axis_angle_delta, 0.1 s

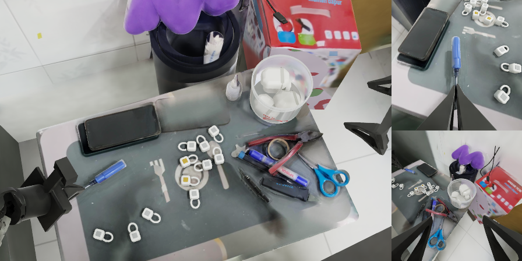R 363 -319 199, 71 44 -55, 53 -85 0, 89. L 486 207 38, 10 -67 -74, -99 -14 0, 3. Camera 175 94 984, 32 -15 -93, -43 -90 0

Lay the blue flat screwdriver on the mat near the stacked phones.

right position: 0.1 -0.2 0.0; rotation: -0.67 -0.29 -0.68 0.4; gripper: 8.9
left position: 0.2 0.9 -0.9; rotation: -0.10 -0.47 0.88 1.1; gripper: 0.0
